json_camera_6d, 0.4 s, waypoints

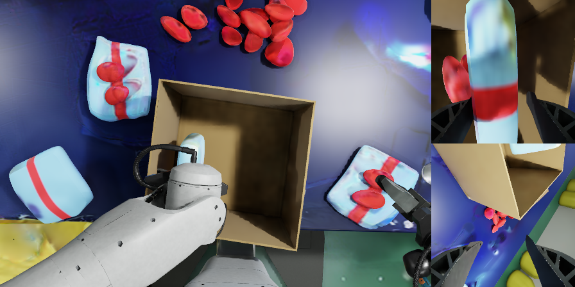R 298 72 686, -43 -59 69, -64 -34 -69, 57. L -64 71 814, -12 -6 99, -98 -11 -13, 57. Camera 1098, -6 2 -100
{"right": {"position": [0.298, 0.072, 0.686], "rotation": [-0.637, 0.734, 0.234, -0.642, -0.339, -0.688], "gripper": 0.057}, "left": {"position": [-0.064, 0.071, 0.814], "rotation": [-0.122, 0.991, 0.049, -0.985, -0.115, -0.130], "gripper": 0.057}}

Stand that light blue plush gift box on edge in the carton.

{"right": {"position": [0.380, 0.092, 0.711], "rotation": [-0.854, 0.511, 0.095, -0.467, -0.673, -0.573], "gripper": 0.059}, "left": {"position": [-0.060, 0.070, 0.884], "rotation": [-0.125, 0.992, 0.031, -0.987, -0.122, -0.108], "gripper": 0.016}}
